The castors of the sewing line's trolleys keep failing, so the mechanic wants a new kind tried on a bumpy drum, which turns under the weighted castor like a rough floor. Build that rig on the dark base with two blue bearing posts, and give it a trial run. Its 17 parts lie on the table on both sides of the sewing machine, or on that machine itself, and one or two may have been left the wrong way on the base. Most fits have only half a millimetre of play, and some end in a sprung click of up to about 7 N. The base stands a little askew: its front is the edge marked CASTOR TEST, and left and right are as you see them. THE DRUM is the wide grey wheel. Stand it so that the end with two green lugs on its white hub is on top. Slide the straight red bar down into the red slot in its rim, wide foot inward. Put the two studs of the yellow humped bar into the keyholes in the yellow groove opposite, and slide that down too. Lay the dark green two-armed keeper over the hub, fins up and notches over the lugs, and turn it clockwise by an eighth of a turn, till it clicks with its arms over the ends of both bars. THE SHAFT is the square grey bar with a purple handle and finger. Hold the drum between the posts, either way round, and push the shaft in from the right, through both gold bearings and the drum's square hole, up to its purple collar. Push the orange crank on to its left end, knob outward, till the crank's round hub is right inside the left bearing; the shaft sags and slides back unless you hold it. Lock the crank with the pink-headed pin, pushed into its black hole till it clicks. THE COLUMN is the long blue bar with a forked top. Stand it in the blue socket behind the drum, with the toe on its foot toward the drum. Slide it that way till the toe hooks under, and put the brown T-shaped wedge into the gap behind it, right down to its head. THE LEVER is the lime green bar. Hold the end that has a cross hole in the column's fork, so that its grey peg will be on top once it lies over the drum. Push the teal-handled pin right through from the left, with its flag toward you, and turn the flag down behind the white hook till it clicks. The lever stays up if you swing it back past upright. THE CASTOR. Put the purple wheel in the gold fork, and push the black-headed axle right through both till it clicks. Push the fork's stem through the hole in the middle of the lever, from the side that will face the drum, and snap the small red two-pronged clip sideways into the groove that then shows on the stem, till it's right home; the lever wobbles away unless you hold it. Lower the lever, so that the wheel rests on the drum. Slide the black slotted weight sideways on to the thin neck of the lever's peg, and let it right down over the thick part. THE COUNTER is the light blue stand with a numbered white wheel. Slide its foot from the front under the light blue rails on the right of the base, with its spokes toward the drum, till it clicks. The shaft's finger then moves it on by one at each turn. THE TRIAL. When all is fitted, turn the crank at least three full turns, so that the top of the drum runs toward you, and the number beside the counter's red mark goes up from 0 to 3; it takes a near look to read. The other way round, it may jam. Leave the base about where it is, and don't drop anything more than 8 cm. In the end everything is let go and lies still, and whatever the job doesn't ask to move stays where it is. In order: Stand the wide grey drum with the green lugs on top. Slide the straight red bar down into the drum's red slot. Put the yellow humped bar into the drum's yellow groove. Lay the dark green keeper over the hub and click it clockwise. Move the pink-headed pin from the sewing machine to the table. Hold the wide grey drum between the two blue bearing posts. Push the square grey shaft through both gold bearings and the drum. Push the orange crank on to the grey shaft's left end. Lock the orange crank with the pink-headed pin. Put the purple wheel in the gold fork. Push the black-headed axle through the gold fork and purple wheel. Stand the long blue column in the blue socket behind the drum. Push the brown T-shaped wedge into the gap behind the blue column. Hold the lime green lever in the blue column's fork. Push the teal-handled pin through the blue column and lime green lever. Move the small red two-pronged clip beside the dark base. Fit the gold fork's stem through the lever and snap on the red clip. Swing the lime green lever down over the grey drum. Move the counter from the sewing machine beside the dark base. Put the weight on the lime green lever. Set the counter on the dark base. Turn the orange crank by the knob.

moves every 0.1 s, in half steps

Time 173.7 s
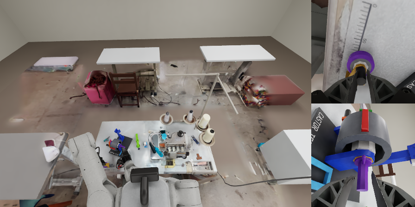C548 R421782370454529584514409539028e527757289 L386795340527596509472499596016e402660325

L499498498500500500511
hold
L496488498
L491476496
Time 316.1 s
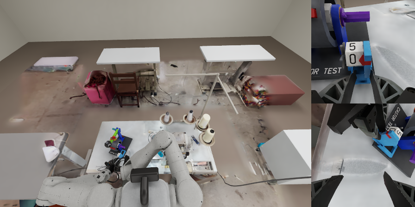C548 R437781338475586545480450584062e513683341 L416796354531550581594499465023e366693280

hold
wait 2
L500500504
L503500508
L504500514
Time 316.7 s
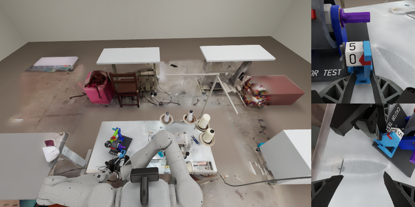C548 R437781338475586545480450584062e513683341 L416796355531550581594499465023e366693281

L506500517
L506500517
L506500517
L505500516
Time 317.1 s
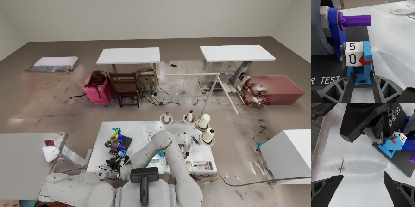C548 R437781338475586545480450584062e513683341 L417796359531550581594499465023e367693284

L505500516
L504500514
L504500514
L503500512
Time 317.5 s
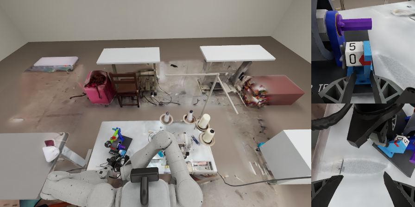C548 R437781338475586545480450584062e513683341 L418796361531550581594499465023e367693286

L503500512
L503500508
L501500506
hold
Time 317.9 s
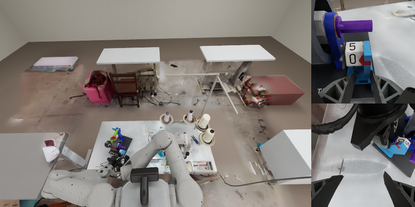C548 R437781338475586545480450584062e513683341 L419796363531550581594499465023e368694287

hold
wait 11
L499500503500500500514
L499500503500500500514
L501500502500500500511
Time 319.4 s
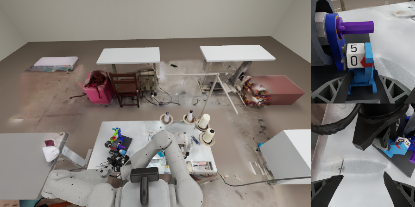C548 R437781338475586545480450584062e513683341 L418796363531550581594500465035e368694287

hold
hold
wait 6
L495494489
L492488479
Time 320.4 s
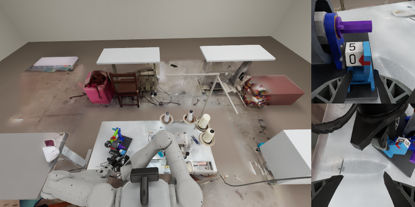C548 R437781338475586545480450584062e513683341 L418796362531551581594499465036e367693285

L477478467497494492500
L465470458494488483500
L442476475484472463500
L430482497475458445500
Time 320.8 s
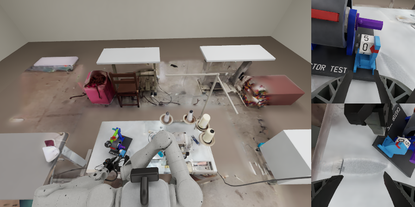C548 R437781338475586545480450584062e513683341 L413793354531553579595483474036e365691270

L421482521473452439500
L417482533473450439500
L417482545473450439500
L418482549473450439500
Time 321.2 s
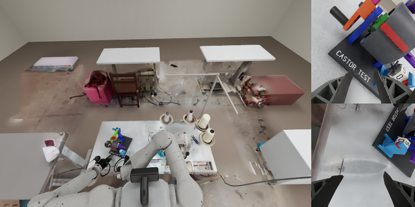C548 R437781338475586545480450584062e513683341 L398791359529557577578440516036e365691261

L418482558475450440500
L420482564476450442500e497492537
L435482566480460453500
L447494555481468462500
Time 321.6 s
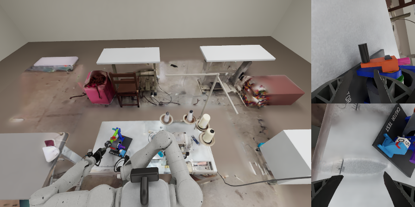C548 R437781338475586545480450584062e513683341 L383788370527560576536421549036e365690267

L462498538487478475496
L476494529493486485500
L490498514499494494500
L494498509
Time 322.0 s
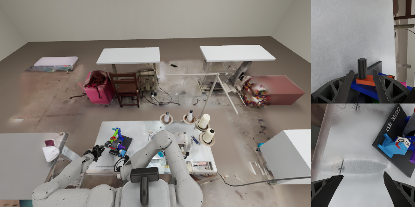C548 R437781338475586545480450584062e513683341 L378788376527561574519421558033e365690272

L497500502
hold
hold
L499508510
L504516521
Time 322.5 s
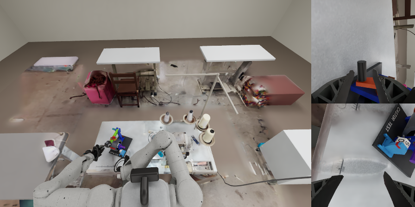C548 R437781338475586545480450584062e513683341 L378789377526561575519420558033e365690274

L512526530
L514530534
L514528529
L510524524
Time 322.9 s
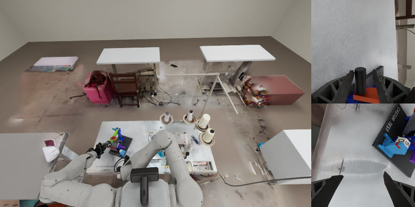C548 R437781338475586545480450584062e513683341 L380793383527561575519420558033e367691284

L506516513500502500474
L502506503500502500474e502512499
L500502500500500500485e498510489
L499502498499500498491
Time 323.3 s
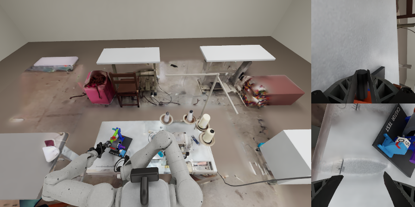C548 R437781338475586545480450584062e513683341 L381795385527560575519420557016e367693286

L499500498500500500491
L499500498500500500491
hold
hold
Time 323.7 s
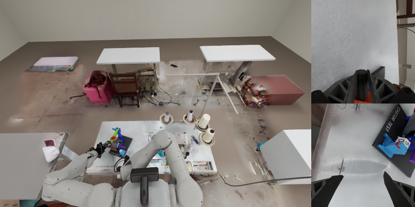C548 R437781338475586545480450584062e513683341 L381795385527560575519420557016e367693286

hold
hold
L500504504
L501506509
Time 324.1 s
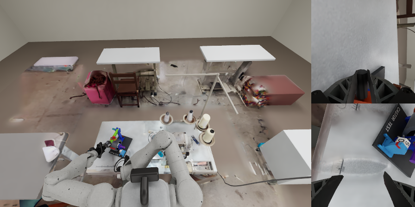C548 R437781338475586545480450584062e513683341 L381795385528560575519420557016e367693286

L508508524
L511508536
L515498547e507520519
L516486552e506520513
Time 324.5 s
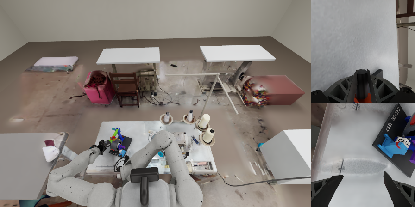C548 R437781338475586545480450584062e513683341 L383796391528561574520421558016e369695290

L514470545
L513458544
L510442534
L508430528e491492470
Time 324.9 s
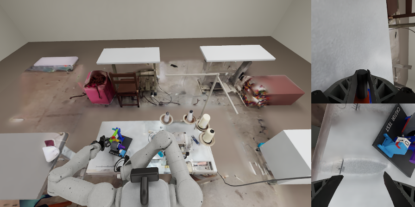C548 R437781338475586545480450584062e513683341 L385789398527562574520422559016e369695290

L501430506e486492455
L496434490
L490448473
L487454464
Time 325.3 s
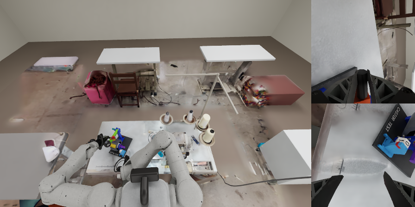C548 R437781338475586545480450584062e513683341 L384777395527561575519421558016e366692280

L482470452
L482482448
L482502448
L481514451
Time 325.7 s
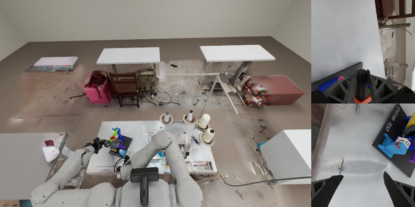C548 R437781338475586545480450584062e513683341 L381775386528561575520421557016e365690271

L483532458
L486542462
L490556476
L493564485
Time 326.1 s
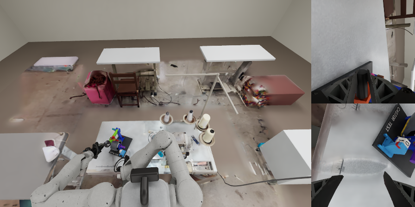C548 R437781338475586545480450584062e513683341 L379783379528559575519420556016e365691271

L499564503
L505560516
L513550532
L515540543e510538543
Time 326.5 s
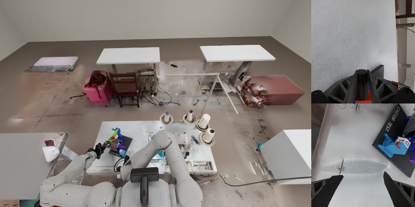C548 R437781338475586545480450584062e513683341 L380794383528560575519420557016e366695280

L517522550e511536533
L518512552
L520492554
L518478552
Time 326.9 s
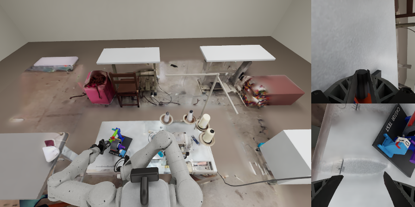C548 R437781338475586545480450584062e513683341 L383795392528561574519421558016e368700286

L514462545
L514448541
L509434530e494494480
L508424521e491490470
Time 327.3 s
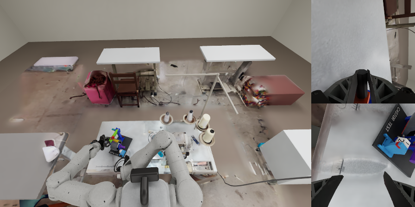C548 R437781338475586545480450584062e513683341 L385788398527562574520422559016e368699286

L499434494
L493442481
L488454465
L484462456
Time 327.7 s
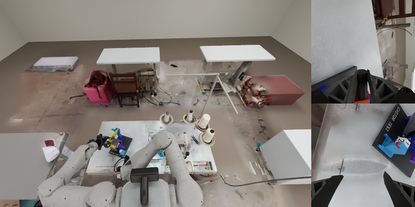C548 R437781338475586545480450584062e513683341 L384776394527561575519420557016e366694277

L481480451
L480492446
L482512448
L481524451
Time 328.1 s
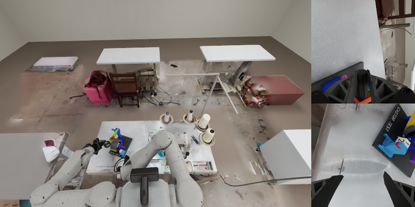C548 R437781338475586545480450584062e513683341 L381776384528560575519420557016e365690270

L484540460
L486552466
L492564479
L497568492
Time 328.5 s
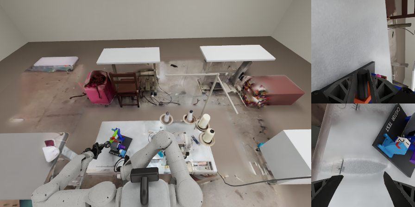C548 R437781338475586545480450584062e513683341 L379785379528560575519420557016e365692272

L503562512
L509558525
L514544538
L517532546e513546532
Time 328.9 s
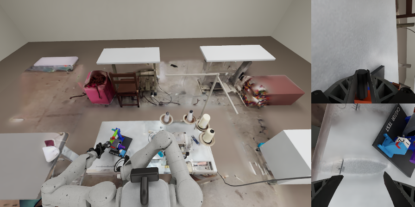C548 R437781338475586545480450584062e513683341 L380794383528560575519420557016e366697279

L518514552e511542526
L520504554
L518484552
L517470550
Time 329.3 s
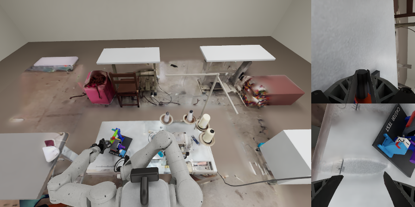C548 R437781338475586545480450584062e513683341 L384795393528561574519421558016e368703283

L514454541
L512440538
L507428522
L504424510e491482470
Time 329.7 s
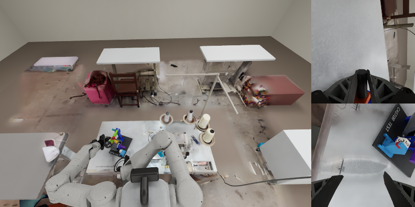C548 R437781338475586545480450584062e513683341 L386785398527561574519421558016e368700283

L496436486e489476460
L489446471
L484460460
L482472452
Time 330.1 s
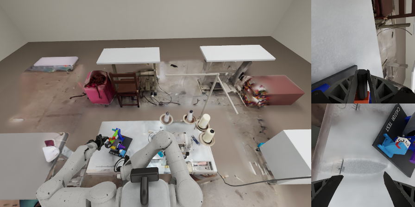C548 R437781338475586545480450584062e513683341 L384776394528561575519421558016e366695276

L482490448
L480502446
L481520451
L482534452
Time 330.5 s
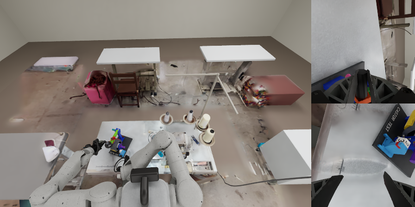C548 R437781338475586545480450584062e513683341 L381776384528560575519420557016e365690270

L485548465
L489560471
L495566489
L499566503
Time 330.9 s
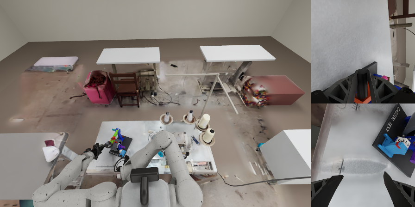C548 R437781338475586545480450584062e513683341 L379787379528560575519420557016e365693272

L507556522
L512550535
L514532541
L514520541
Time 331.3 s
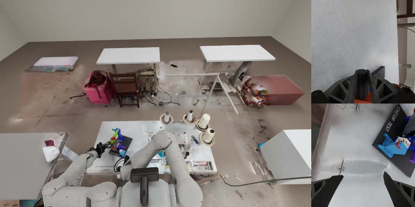C548 R437781338475586545480450584062e513683341 L381795385528560575519420557016e367701278

L510508531e508530509
L507502522e506524501
L503502508
L500500504
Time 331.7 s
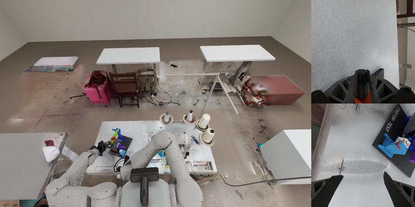C548 R437781338475586545480450584062e513683341 L382796389528561575519420557016e368705279

hold
hold
L499500503500498500514
L499500503500498500514
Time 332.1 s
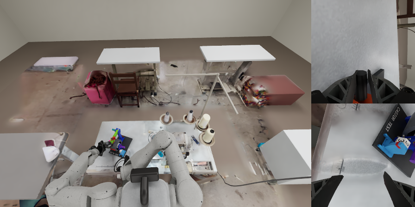C548 R437781338475586545480450584062e513683341 L382796389527561575519421558018e368705279

L501500502500500500511
hold
hold
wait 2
L497492492
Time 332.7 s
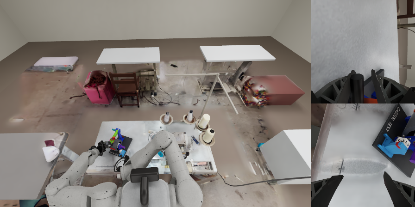C548 R437781338475586545480450584062e513683341 L382796389527561575519421558029e368704278

L494484483
L484470463500500500505
L479456447
L472444428500500500505
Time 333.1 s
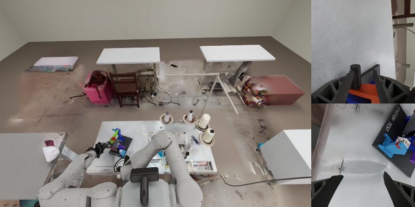C548 R437781338475586545480450584062e513683341 L380788381528560575519420557034e366696273

L467440414
L461432404505506497500
L458424399513512494500
L451426399526524489505
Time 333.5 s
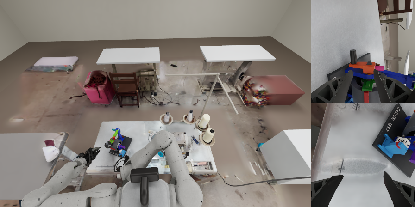C548 R437781338475586545480450584062e513683341 L374772364538551578519414547036e366680263

L454428408534536483505
L461466442520522490500
L472476459518518491500
L483464454528526485500
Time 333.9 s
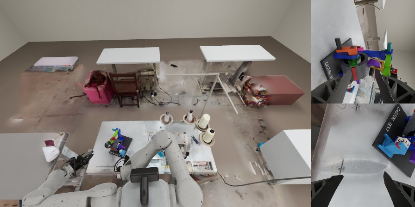C548 R437781338475586545480450584062e513683341 L368761352557530576517405524040e366681263

L476476461520520490505
L484490475510512494505
L494494490505506497500
L497504495
